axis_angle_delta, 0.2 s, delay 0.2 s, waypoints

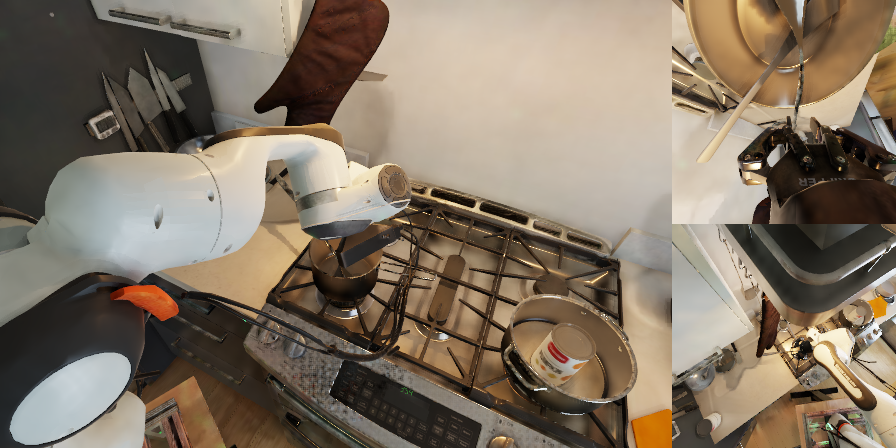R 529 286 185, -2 66 -75, -100 0 3, 39. Camera 214 -251 788, 40 59 -70, 82 -57 -1

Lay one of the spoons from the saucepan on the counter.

position: 0.8 0.6 0.2; rotation: 0.55 -0.71 -0.44 2.2; gripper: 3.8
